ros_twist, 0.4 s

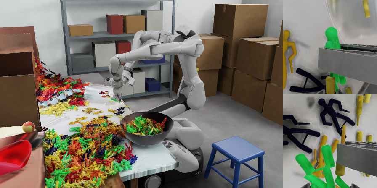R 503 -135 92, 54 34 -77, 40 70 59, 38. L 479 -90 93, -17 -47 -87, -63 -63 46, 7. Camera 975 1743 833, -33 -88 -34, -94 35 0

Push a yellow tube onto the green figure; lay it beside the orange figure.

right_twist: {linear: {x: -0.001, y: -0.001, z: -0.002}, angular: {x: -0.01, y: 0.00, z: 0.00}}
right_gripper: {position: 0.031}
left_twist: {linear: {x: 0.009, y: -0.009, z: -0.001}, angular: {x: 0.00, y: 0.00, z: 0.00}}
left_gripper: {position: 0.000}
